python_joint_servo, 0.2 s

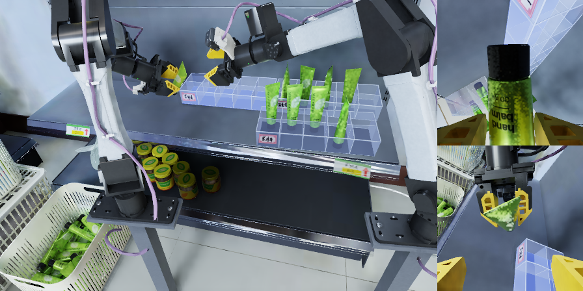R joints 46 120 92 5 -31 -43, 351 176 649, 17 92 -34, 88 1 47, 62. L joints 18 104 70 -41 54 -67, 386 292 575, 39 -73 -57, 84 3 53, 32. Camera -416 1 1016, 75 17 -64, 16 -98 -8
right.servo_j([0.798, 2.096, 1.600, 0.083, -0.545, -0.746])
right.gripper.move(0.062)
left.servo_j([0.307, 1.813, 1.218, -0.724, 0.941, -1.173])
left.gripper.move(0.032)

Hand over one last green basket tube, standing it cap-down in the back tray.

right.servo_j([0.812, 2.144, 1.647, 0.099, -0.556, -0.753])
left.servo_j([0.281, 1.839, 1.262, -0.809, 1.028, -1.182])
left.gripper.move(0.000)
